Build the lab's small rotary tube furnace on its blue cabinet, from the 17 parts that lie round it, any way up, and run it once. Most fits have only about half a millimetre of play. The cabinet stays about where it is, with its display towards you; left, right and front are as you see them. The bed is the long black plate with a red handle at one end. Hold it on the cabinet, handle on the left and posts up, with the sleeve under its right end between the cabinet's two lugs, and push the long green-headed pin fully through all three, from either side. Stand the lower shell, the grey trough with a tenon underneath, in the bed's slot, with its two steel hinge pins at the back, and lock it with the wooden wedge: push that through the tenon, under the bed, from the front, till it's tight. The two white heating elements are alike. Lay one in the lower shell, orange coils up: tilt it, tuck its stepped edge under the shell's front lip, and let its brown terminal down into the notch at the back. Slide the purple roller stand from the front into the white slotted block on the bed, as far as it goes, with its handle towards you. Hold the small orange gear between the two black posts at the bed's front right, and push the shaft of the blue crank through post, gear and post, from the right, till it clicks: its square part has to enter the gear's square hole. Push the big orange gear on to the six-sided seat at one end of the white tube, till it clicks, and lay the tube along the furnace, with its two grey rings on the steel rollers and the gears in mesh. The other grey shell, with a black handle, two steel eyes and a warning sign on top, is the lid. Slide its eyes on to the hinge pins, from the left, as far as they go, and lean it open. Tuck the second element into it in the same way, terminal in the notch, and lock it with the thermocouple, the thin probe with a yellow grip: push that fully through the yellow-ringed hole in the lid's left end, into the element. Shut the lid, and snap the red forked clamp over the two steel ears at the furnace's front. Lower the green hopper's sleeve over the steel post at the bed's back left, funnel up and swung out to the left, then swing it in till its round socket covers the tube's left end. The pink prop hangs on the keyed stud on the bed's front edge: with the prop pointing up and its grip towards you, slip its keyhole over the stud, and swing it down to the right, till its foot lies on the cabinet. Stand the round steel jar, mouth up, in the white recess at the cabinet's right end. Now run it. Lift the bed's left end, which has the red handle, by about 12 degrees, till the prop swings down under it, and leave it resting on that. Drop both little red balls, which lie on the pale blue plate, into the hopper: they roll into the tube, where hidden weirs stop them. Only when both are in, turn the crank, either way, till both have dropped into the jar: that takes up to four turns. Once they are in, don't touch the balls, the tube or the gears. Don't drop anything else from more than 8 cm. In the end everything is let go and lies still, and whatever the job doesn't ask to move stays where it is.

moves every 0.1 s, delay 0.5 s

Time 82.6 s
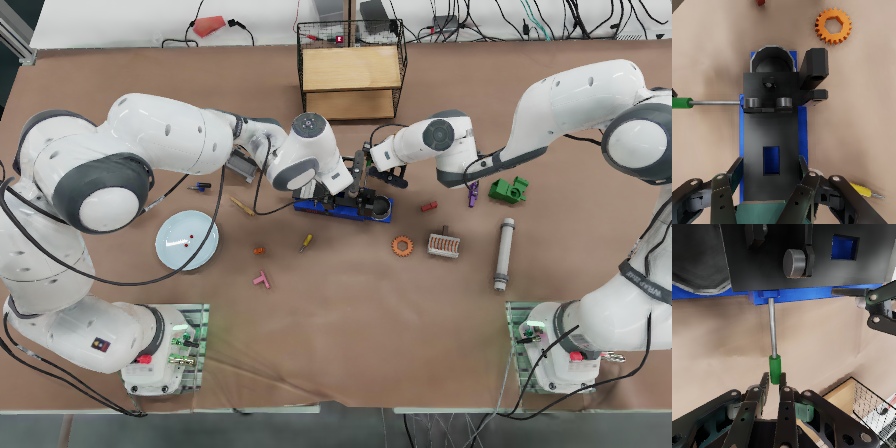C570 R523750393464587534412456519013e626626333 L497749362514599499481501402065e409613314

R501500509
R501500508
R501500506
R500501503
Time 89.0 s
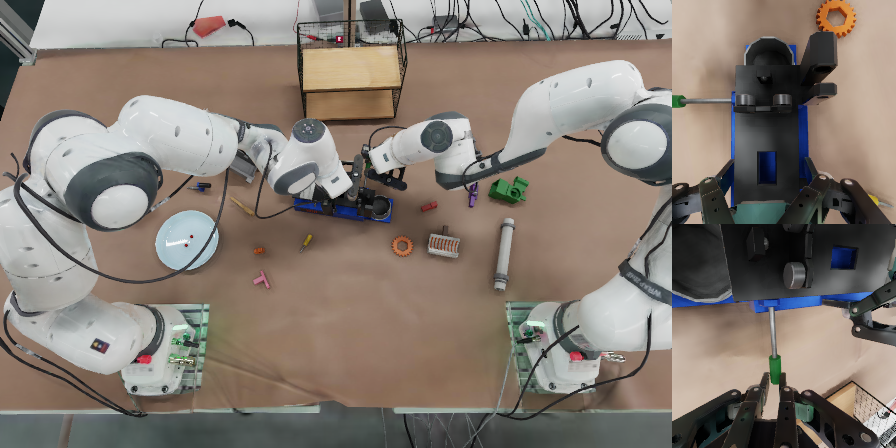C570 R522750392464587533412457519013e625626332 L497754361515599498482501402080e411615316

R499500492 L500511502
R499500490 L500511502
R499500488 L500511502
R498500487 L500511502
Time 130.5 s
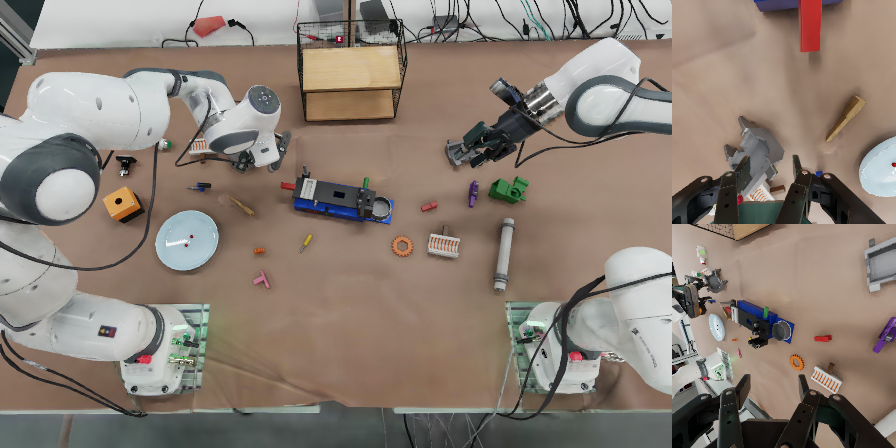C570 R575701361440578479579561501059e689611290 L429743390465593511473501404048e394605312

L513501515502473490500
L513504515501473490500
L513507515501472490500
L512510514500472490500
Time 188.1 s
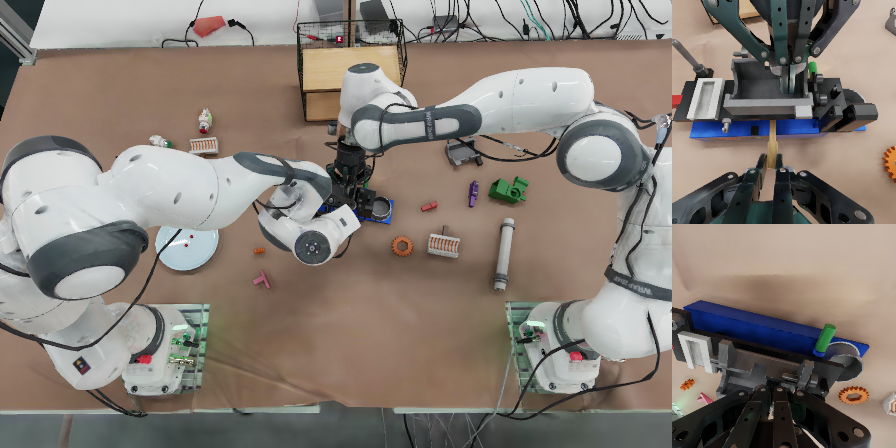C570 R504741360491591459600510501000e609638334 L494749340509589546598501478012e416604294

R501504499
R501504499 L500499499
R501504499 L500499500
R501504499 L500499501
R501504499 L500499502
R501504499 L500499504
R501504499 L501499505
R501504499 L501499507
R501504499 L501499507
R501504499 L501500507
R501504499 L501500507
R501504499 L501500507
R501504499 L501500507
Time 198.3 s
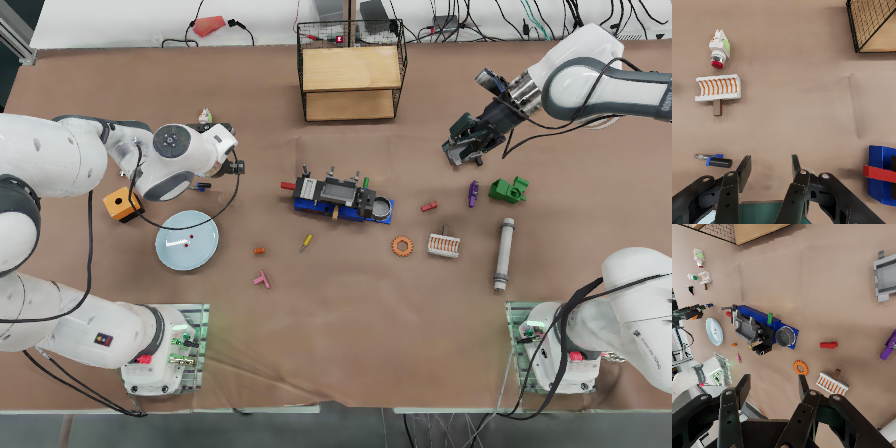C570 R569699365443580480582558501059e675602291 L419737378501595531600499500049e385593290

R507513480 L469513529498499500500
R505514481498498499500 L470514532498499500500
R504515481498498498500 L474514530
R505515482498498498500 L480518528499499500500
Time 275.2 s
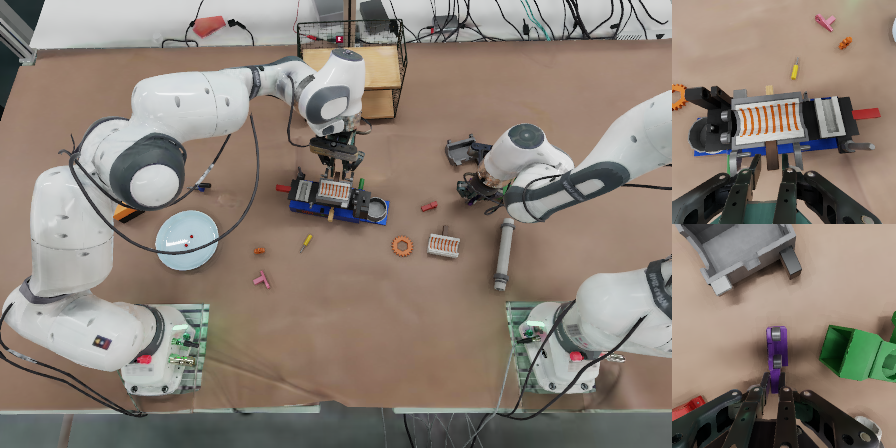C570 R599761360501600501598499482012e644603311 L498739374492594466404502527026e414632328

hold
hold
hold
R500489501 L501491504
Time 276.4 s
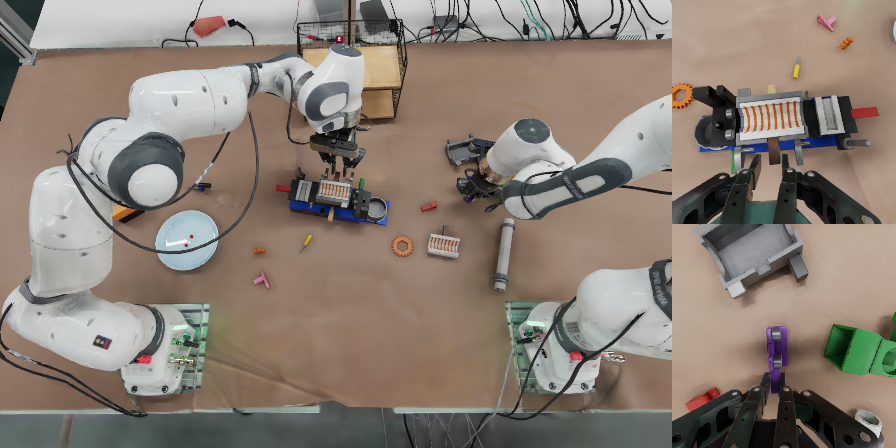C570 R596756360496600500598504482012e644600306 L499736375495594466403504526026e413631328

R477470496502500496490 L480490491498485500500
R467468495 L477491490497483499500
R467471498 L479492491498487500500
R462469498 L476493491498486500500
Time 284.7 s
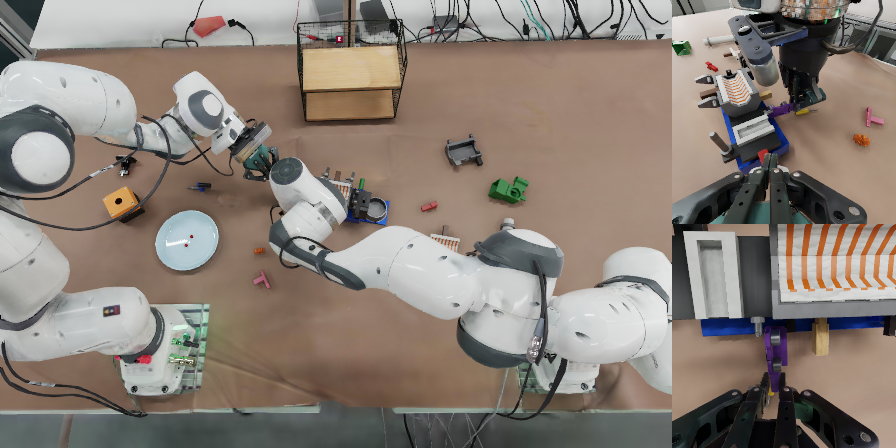C570 R477756336507600496597492476012e563644271 L456740368555570455437500423000e379610322

R493470497
R497460496
R501444493
R504432489
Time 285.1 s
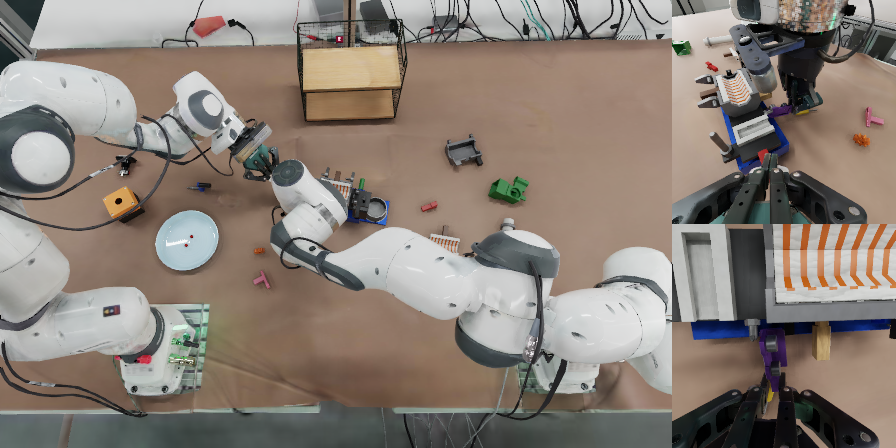C570 R478758336508600496597491475012e563645271 L456740368555570455437500423000e379610322

R510421490
R517415493
R531416496
R542421498
R549425499
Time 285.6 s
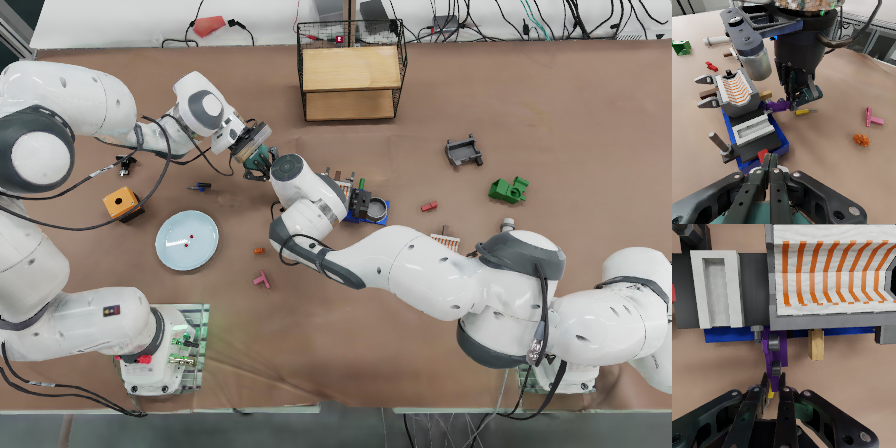C570 R478751337508600497596492475012e564642271 L456740368555570455437500423000e379610322

R552429498
R552430497
R552431496
R551432496498498500490
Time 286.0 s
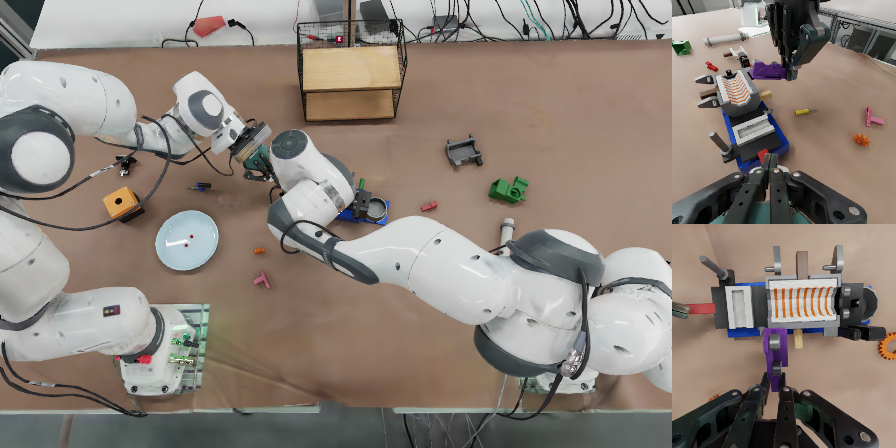C570 R482731339506600498597494475012e569631268 L456740368555570455437500423000e379610322

R550433497498497501490
R549434497498497501490
R549435498498497501490
R549435498498497501490
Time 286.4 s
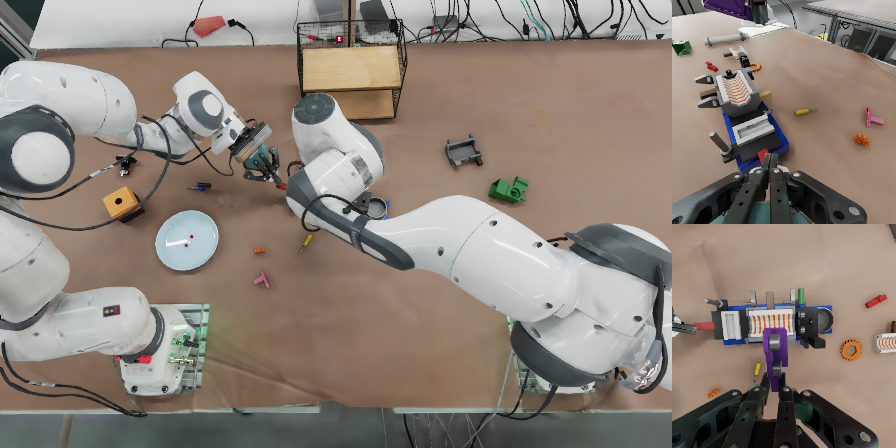C570 R495711344506600498596493474012e578617265 L456740368555570455437500423000e379610322

R548436498498497501490
R547438498497498501490
R546439498497499501490
R539448498497499502490
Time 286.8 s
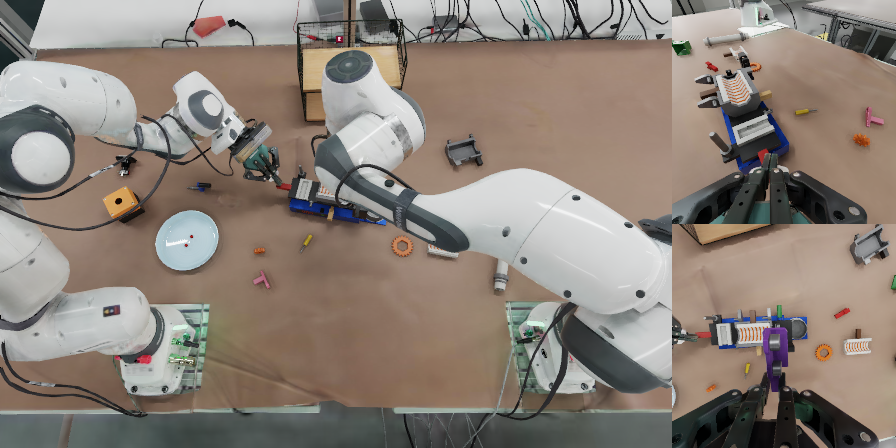C570 R509691347507600499596493474012e590606265 L456740368555570455437500423000e379610322

R532455497497499502490
R518473493496499502490
R508488493497500501490
R502497495
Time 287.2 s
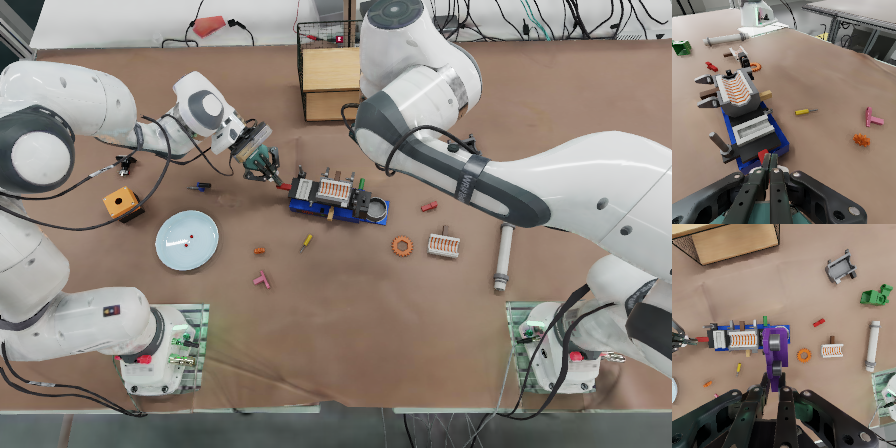C570 R524672351507600500597493476012e605597267 L456740368555570455437500423000e379610322

R499500495
R499501496
R501501497
R501501498
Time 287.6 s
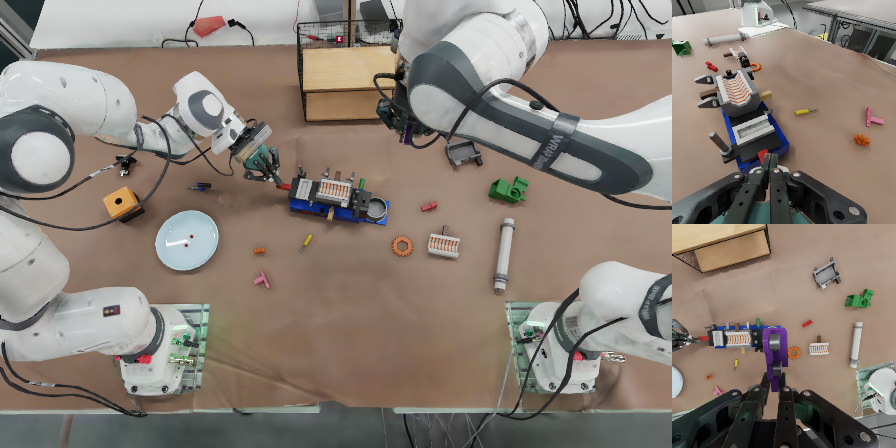C570 R534659351504600497597495476012e618592271 L456740368555570455437500423000e379610322

hold
hold
R501502501e505499508
R502506501497498502490e506499508
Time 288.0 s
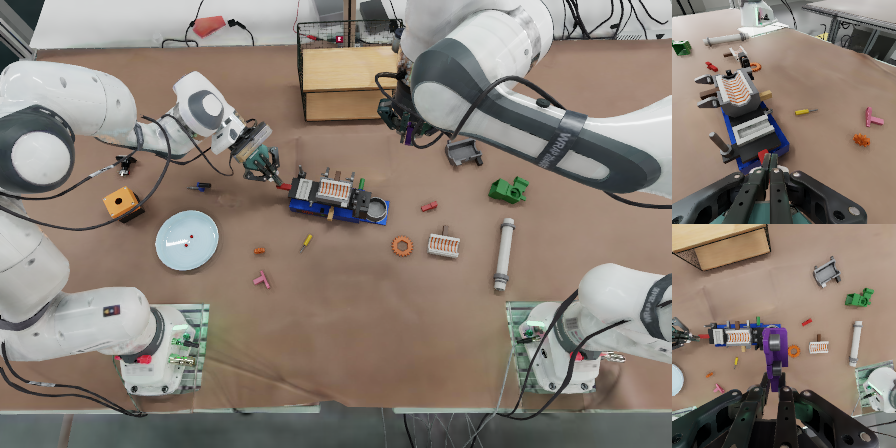C570 R534658351504600497597495476012e619592271 L456740368555570455437500423000e379610322

R505512502495496503490e507499508
R508519504493493505490e507499507
R511525506491490508490e508499505
R513530508490489512490e508498503
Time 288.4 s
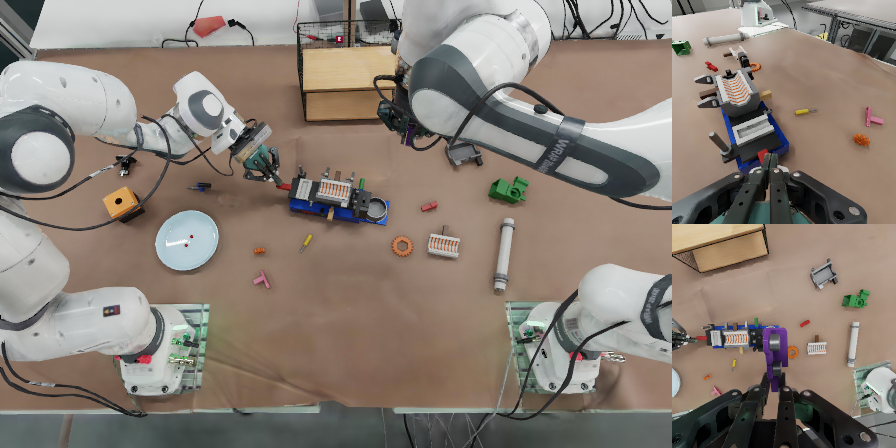C570 R534658350506600498597494476012e619592271 L456740368555570455436500423000e379610322

R513533508489489516490e509498501
R515535508489489518490e510498500
R517536509490489521490e511498499
R519535510492489523490e512498499
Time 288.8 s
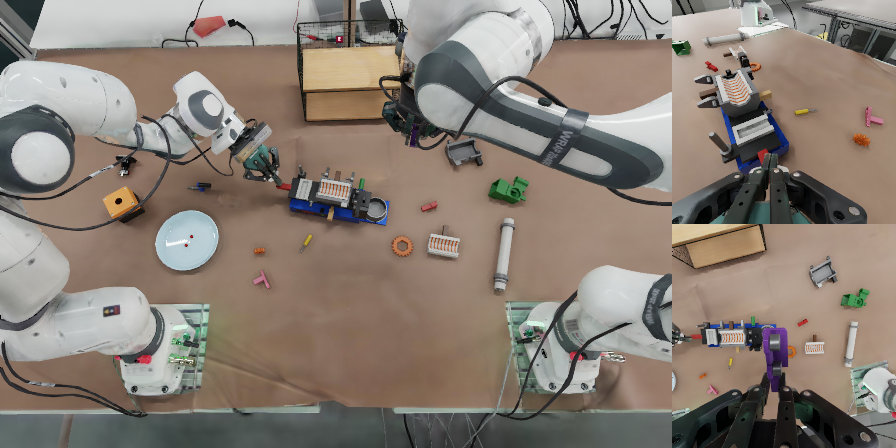C570 R537661351506600494597493478012e621592273 L456740368555570455436500423000e379610322

R521534511494491525490e513497498
R522533511496493526490e514497497
R523531512498495526490e515497496
R524528512501496526490e515498496
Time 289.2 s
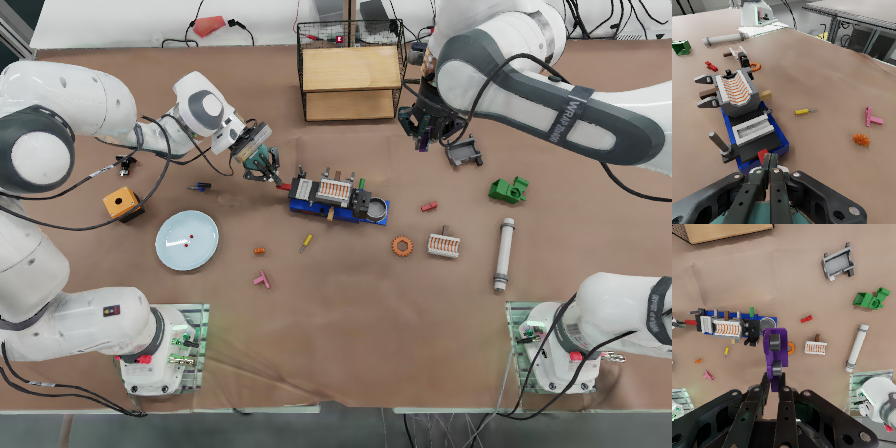C570 R544671354496598483599502489012e624591274 L456740368555570455436500423000e379610322

R525526512503498526490e516498495
R524523512505500525490e516498494
R524520511506502523490e516498493
R522517510507503521490e515498492
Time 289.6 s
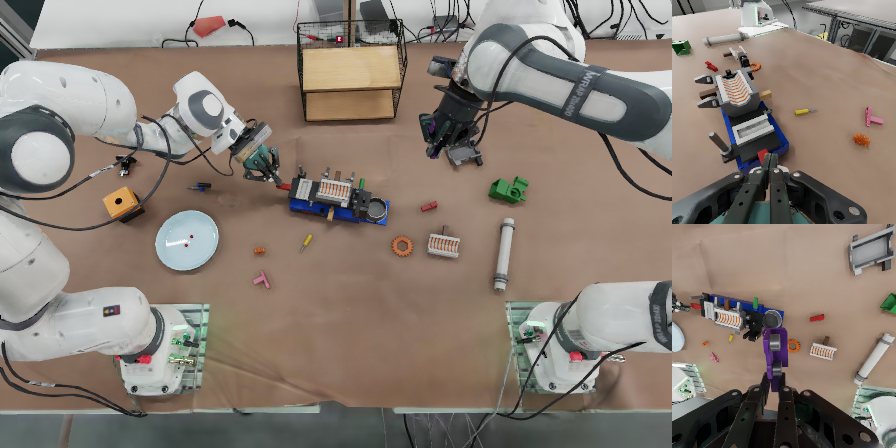C570 R553684356478594473598522497012e628591275 L456740368555570455436500423000e379610322

R519513509508504519490e514498492
R515509508508505516490e513498491
R511504508508505513490e511498490
R506497508508504510490e509498489
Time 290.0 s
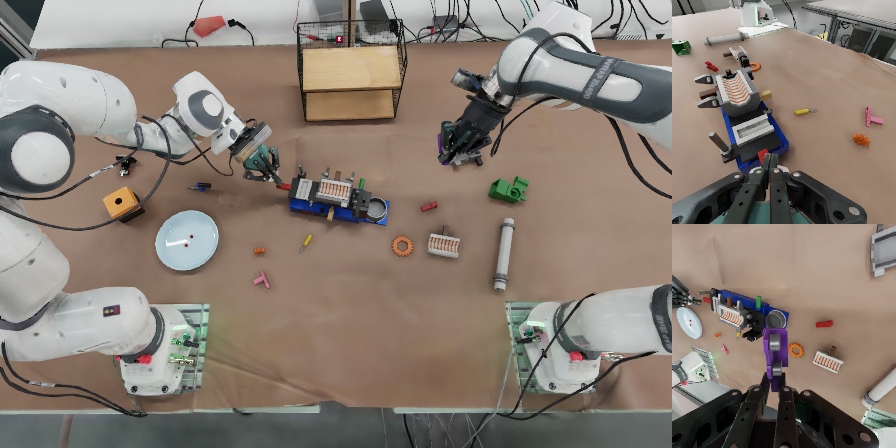C570 R563695358459586470591542500012e633590277 L456740368555570455436500423000e379610322

R501491508507503508490e506498489
R498487509506503507490
R497485509506503507490
R497485510506503506490
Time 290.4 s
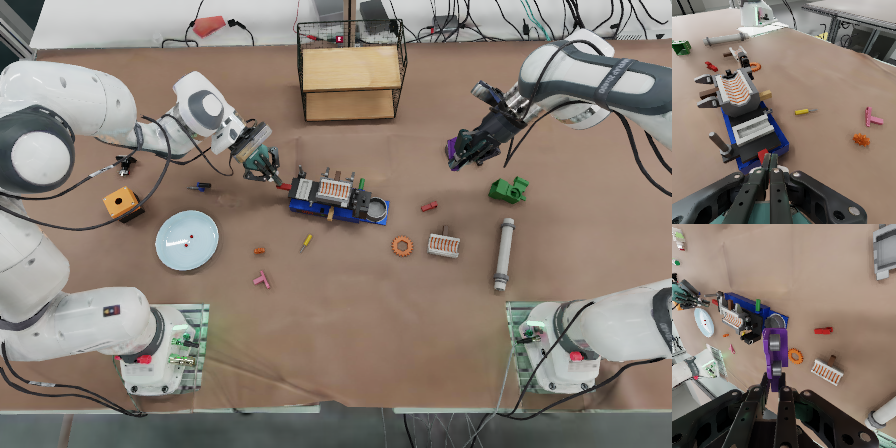C570 R570703359447581473584555499012e636590278 L456740368555570455436500423000e379610322

R497485509506503506490
R497485509506503506490
R499486507505503505490
R501488504504502503490
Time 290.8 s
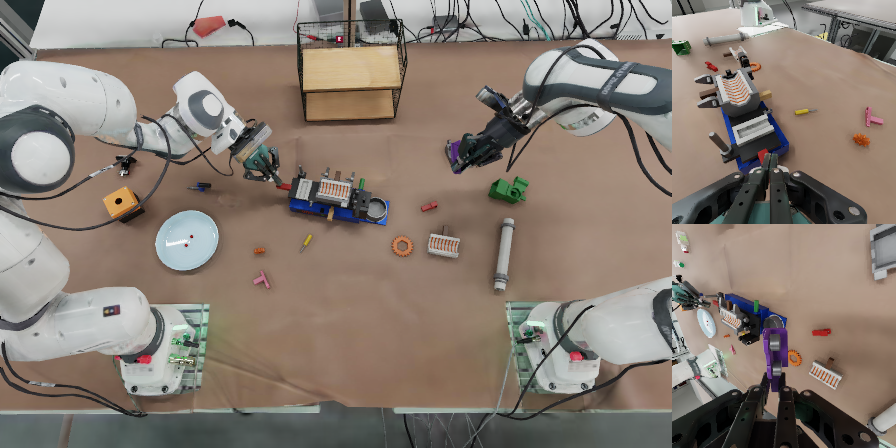C570 R572706358445579474582557499012e637590278 L456740368555570455436500423000e379610322

R503492501502501502490
R503495499
R502499498
R500501498
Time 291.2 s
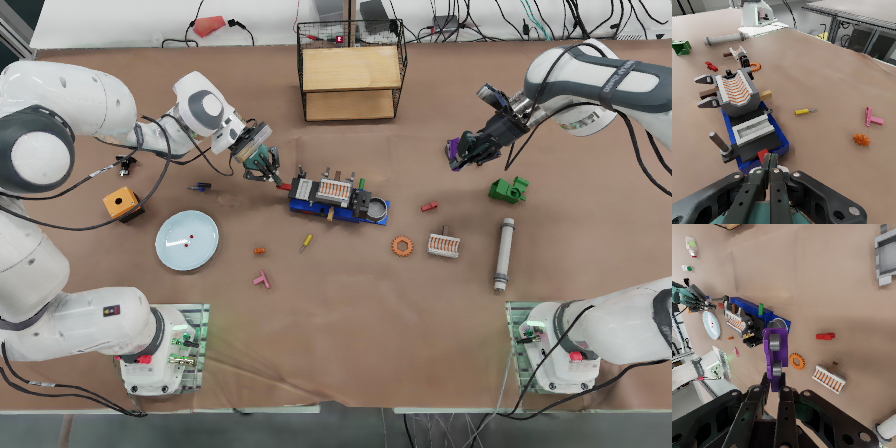C570 R570704360442578477581559500012e637590278 L456740368555570455436500423000e379610322

R499502499
R499502500
R499501501
R498501501
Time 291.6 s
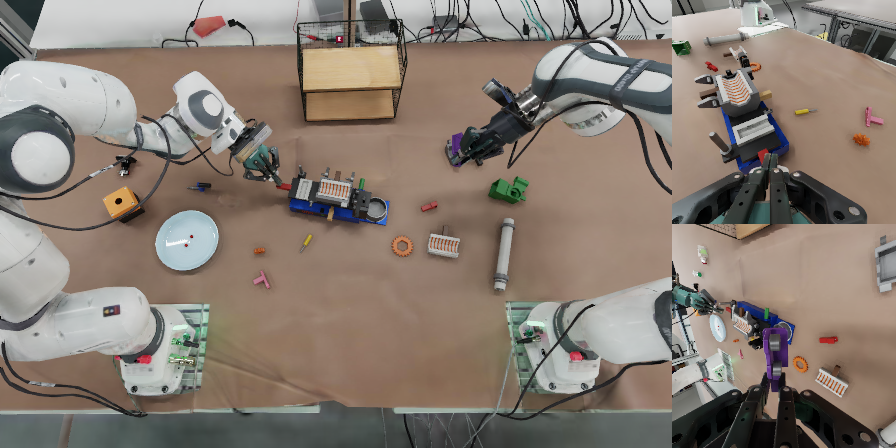C570 R571701361440578480579561501012e638590275 L456740368555570455436500423000e379610322

R498501501
R499501501
R499501501
R499501501
R489500498499500498490 L500493500
R479500495498501497490 L500486500
R466500491497502494490 L500489500
R457500489496503493490 L499494499
R461501492497504493490 L499499499
R460503493497504492490 L499505498
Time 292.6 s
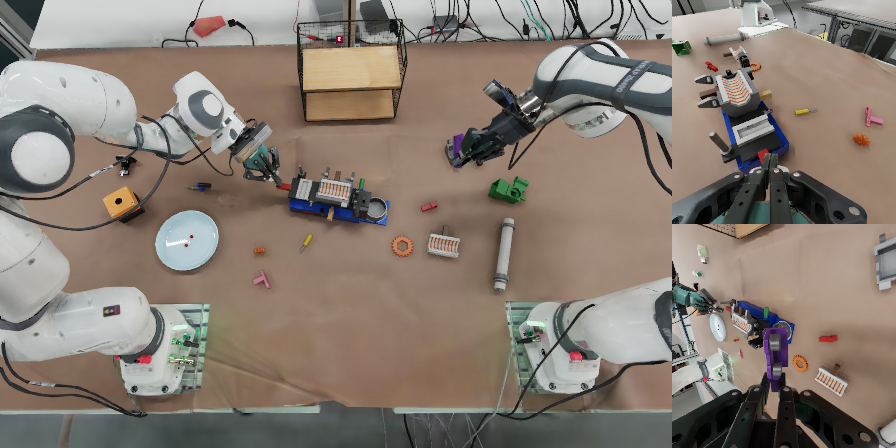C570 R571702360440577480579561501012e638590275 L456740369555570455437500423000e379610322

R460505494497504492490 L499508497
R457507494497504491490 L499511497
R467507497498503492490 L499511497
R466509497498503492490 L499511497
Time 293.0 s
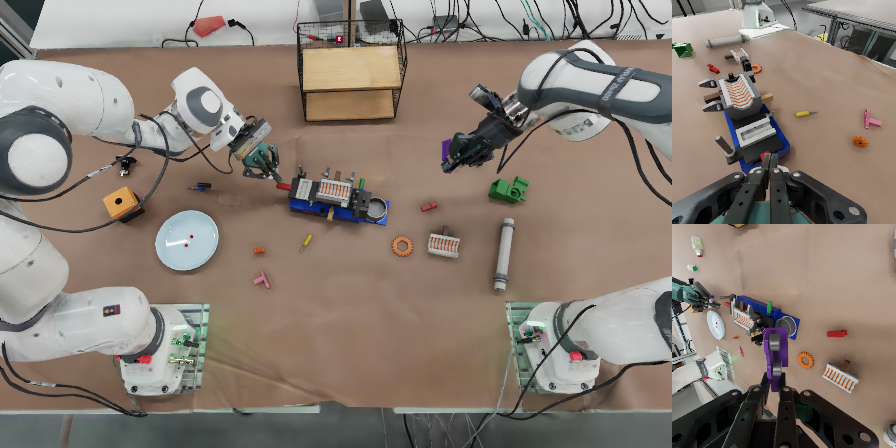C570 R563701356443579477581558499012e636590274 L456737369555571455436500423000e379609321

R465511497498503491490 L499511498
R460512496498503490490 L499510498
R468511498499502491490 L499509499
R465512498499502490490 L499507500
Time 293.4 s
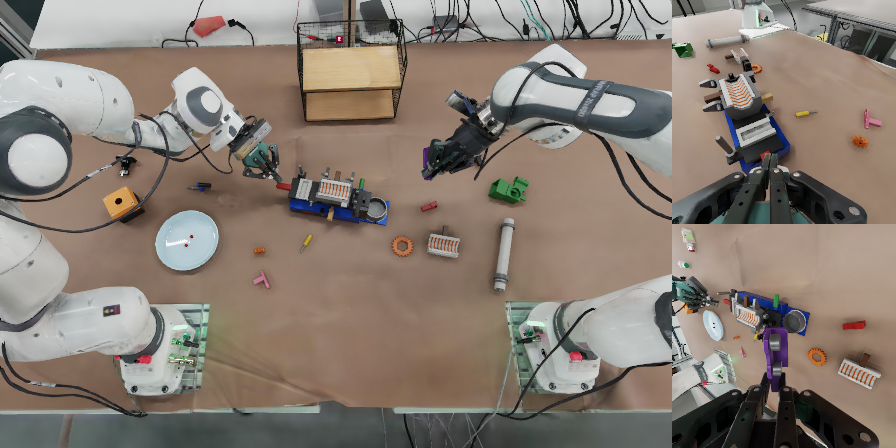C570 R550701351447581476584554496012e634590274 L456737369555571455436500423000e379609321

R464513498499502490490 L499504501
R459513497499503489490
R466512499499502491490
R464513498499503491490
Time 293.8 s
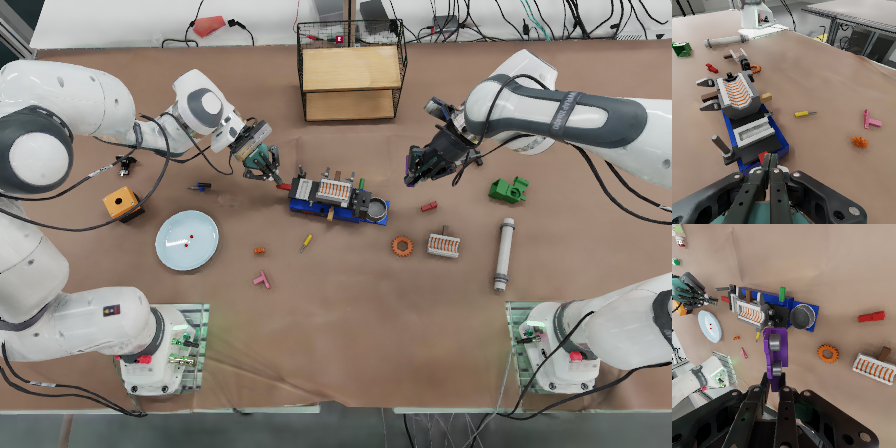C570 R540702348450583474586550492012e631591277 L456738368555570454436499423000e379610321

R462515499500503491490
R458517497500503490490
R465514499500502492490
R462516498500503492490
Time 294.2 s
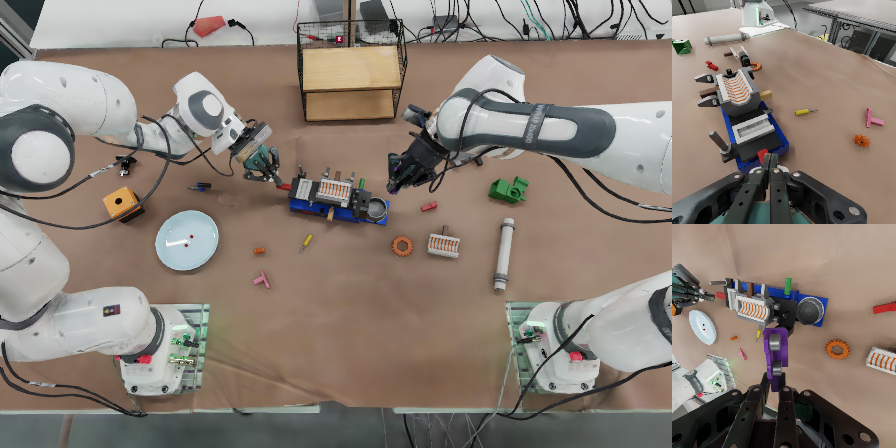C570 R529704344456585473590543490012e627592281 L456740368555570455437499422000e379611322

R461518499500503491490
R456520498500503490490
R463516500501503492490
R460519499501503492490
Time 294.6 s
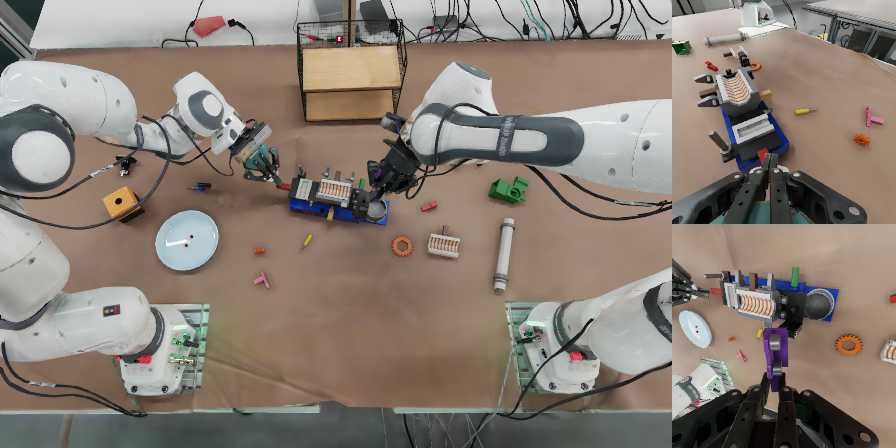C570 R519707341461587471592537487012e622594286 L456740369555570455437500423000e379611322

R460521500501503492490
R456523498501503491490
R463519500501503493490
R462522500501503492490
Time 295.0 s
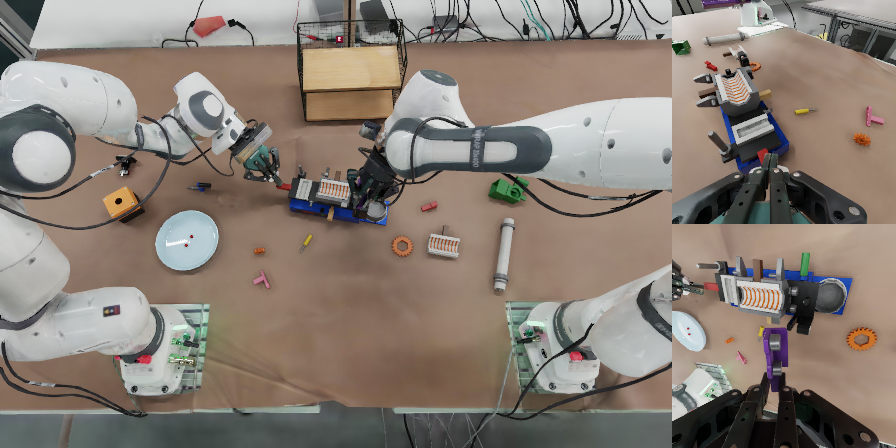C570 R510711337466589469594530485012e616597291 L456740368555570455436500423000e379611322

R462524500501503491490
R458527499501503490490
R466522501501502492490
R465526501501502492490
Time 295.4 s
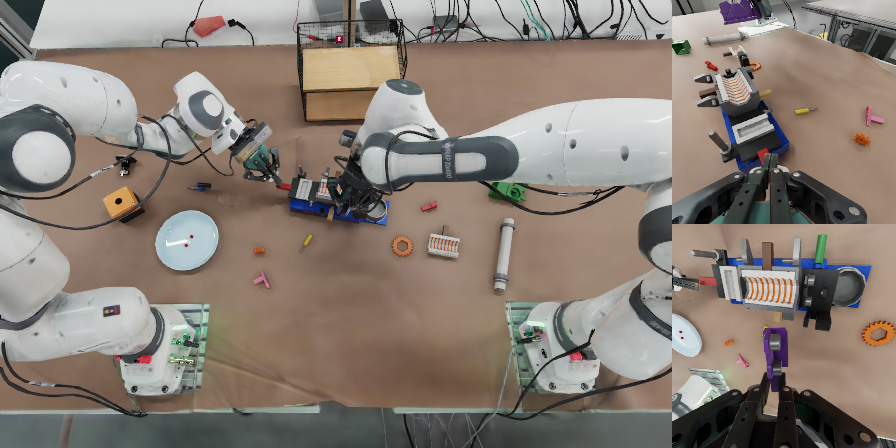C570 R499715334471590468595524483012e608602296 L456740369555570455436500423000e379611322

R465529502502503491490
R462532502502503489490
R468527503502502491490
R467531504502502491490
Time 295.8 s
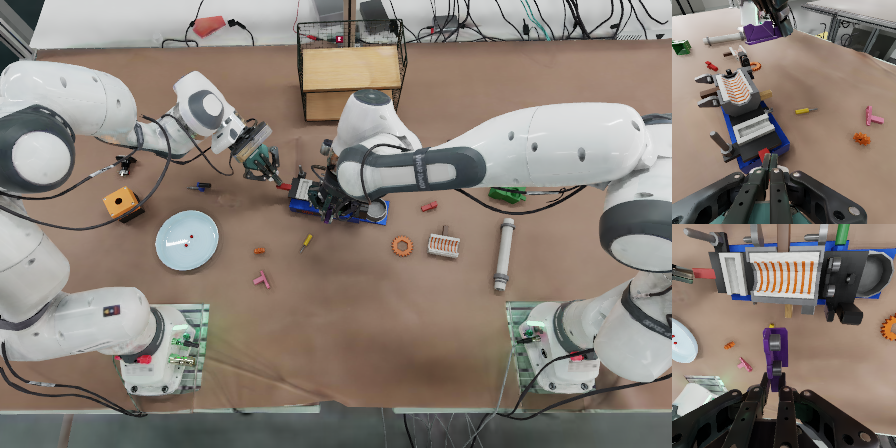C570 R489720332476591467596519480012e600608300 L456740369555571455436500423000e379610322

R469534507503503491490
R470535509503503491490
R473532508504503492490
R477529511504502492490
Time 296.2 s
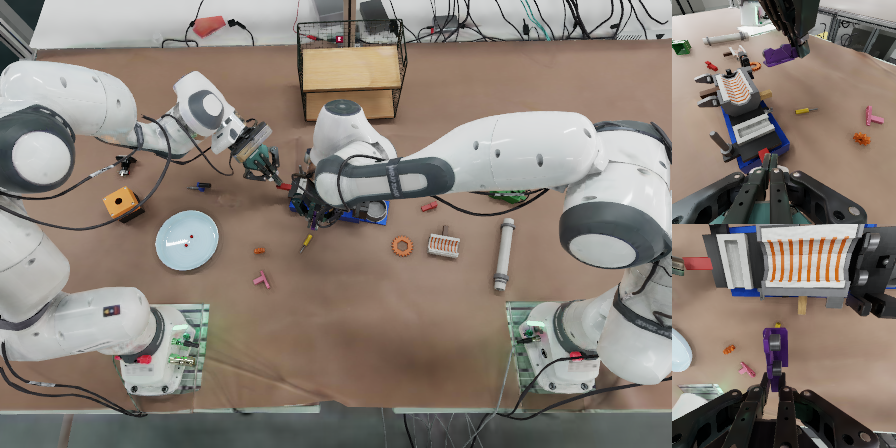C570 R480727329481592466597512479012e592616303 L456740369555571455436500423000e379610322

R482525514504502493490
R485521515504502493490
R488519516504502494490
R490516513505502494490
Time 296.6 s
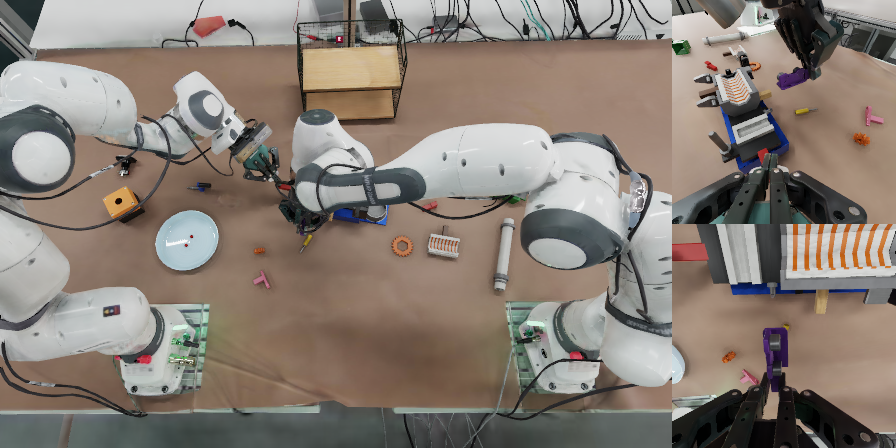C570 R473735329486592464597506477012e584626305 L456740369555571455436500423000e379610322

R493512513505501495490
R495509513505501496490
R497507514505501496490
R499506515506501496490
